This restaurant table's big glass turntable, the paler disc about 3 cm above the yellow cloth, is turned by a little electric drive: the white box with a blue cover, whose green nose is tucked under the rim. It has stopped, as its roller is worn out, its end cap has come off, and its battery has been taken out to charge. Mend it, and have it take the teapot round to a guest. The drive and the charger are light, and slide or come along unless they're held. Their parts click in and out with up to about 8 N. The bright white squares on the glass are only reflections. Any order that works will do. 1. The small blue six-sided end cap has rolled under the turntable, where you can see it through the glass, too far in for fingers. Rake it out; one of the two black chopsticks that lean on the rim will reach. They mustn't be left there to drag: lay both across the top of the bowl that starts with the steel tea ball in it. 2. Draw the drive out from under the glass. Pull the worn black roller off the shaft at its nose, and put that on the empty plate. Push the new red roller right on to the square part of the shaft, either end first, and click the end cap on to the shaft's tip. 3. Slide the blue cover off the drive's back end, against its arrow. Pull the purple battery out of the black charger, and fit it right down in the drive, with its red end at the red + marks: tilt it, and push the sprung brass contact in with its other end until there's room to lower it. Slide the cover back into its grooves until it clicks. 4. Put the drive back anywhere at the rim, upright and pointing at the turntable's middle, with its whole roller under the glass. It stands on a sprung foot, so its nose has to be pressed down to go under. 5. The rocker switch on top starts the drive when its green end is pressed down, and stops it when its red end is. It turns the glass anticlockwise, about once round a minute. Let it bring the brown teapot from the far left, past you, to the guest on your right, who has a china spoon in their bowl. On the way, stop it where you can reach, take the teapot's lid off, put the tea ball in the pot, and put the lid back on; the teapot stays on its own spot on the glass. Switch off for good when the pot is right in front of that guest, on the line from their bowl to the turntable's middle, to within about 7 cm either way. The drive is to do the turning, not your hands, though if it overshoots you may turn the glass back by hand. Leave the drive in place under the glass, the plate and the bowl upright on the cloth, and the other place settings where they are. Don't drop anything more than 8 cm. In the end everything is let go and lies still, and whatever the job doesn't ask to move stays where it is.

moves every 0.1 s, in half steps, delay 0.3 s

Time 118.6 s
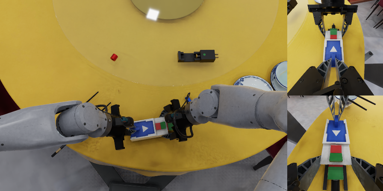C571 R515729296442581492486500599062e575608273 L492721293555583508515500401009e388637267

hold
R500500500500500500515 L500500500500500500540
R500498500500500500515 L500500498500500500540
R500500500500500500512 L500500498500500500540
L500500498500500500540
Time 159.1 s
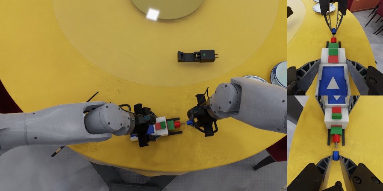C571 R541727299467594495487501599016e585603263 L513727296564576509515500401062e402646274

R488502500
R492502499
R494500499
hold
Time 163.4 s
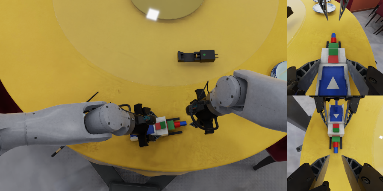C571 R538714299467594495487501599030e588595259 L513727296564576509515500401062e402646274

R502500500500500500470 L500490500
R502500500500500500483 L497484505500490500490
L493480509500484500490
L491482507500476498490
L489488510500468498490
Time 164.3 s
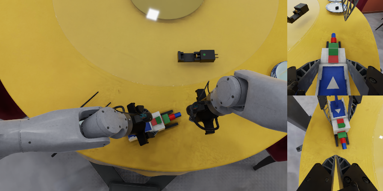C571 R539714299467594495487501599000e588595259 L509725300559577523536501407062e399648269

L487494508497464496490
L491492509497466496490
L489490512499464496490
L491490511501464496490
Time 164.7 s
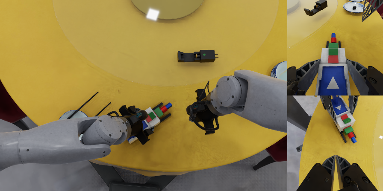C571 R539714299467594495487501599000e588595259 L504725303549578538560501420062e398653263

L500492502499480496490
L500492502499482496490
L493492511500474498490
L497492506500478498490
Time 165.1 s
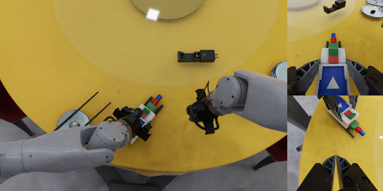C571 R539714299467594495487501599000e588595259 L500725306539578549578501437062e399658259

L499492506499480496490
L495494509500478498490
L495494509500478498490
L499494506500486498490
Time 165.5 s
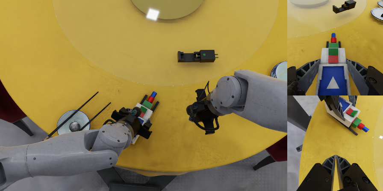C571 R539714299467594495487501599000e588595259 L497725307531578554587501450062e402662256

L499496506500488498490
L497496508502484498490
L497496508502484498490
L499496506500488498490
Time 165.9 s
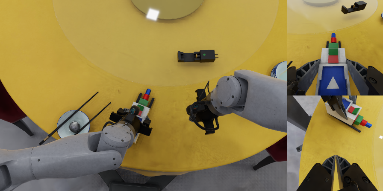C571 R539714299467594495487501599000e588595259 L495725309523579557592501461062e404664255

L499494506500488498490
L501498506502490498490
L503500504500494498490
L501502504500494498490
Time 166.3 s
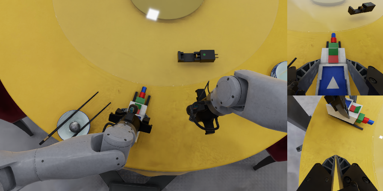C571 R539714299467594495487501599000e588595259 L493725310517578560596501471062e406666253

L501500504502494498490
L501502504502494498490
L503502504500494498490
L503504504
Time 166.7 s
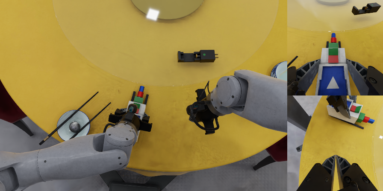C571 R539714299467594495487501599000e588595259 L493726310514578560597501476062e407667253

L500504502
L500506500
L500506500
L500504500
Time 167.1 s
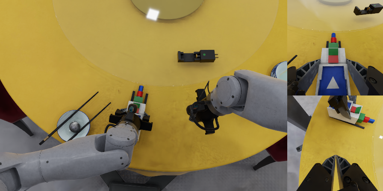C571 R539714299467594495487501599000e588595259 L493727311513578561598500479062e408667252

Le505506491
Le505506491
hold
hold
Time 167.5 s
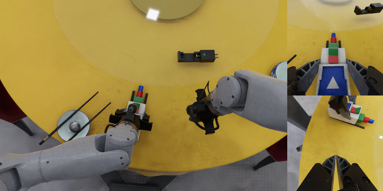C571 R539714299467594495487501599000e588595259 L493727311513578561598500479062e408668252

hold
L500504500498500500490
L500506500494500501490
L500506500492500501490
L500506502492500503490
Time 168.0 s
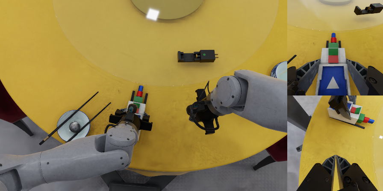C571 R539714299467594495487501599000e588595259 L493727311513578561598500479062e409668251

L500504502
L501500504
L501500508
L502498512
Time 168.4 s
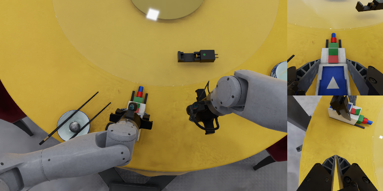C571 R539714299467594495487501599000e588595259 L493729311512581557598500479062e410668252

L502498516
L502498518
L502498518
L502498516
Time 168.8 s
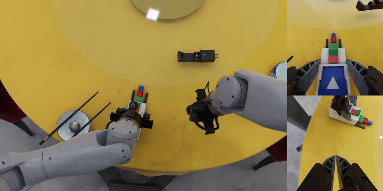C571 R539714299467594495487501599000e588595259 L493729312512581557598500479062e410668253

L500498516
L500498516
L500498518
L500498518
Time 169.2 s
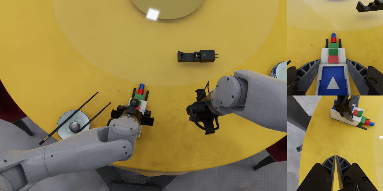C571 R539714299467594495487501599000e588595259 L494729314512581557598500479062e412668254

L500498518
L500498516
L500498516e506504497
L500498516
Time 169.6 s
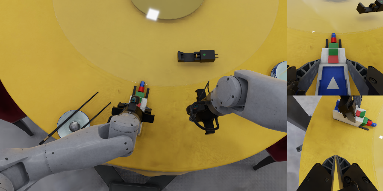C571 R539714299467594495487501599000e588595259 L494729317512581557598500479062e412668255

L502498514
L502498514
L502498516
L500498516
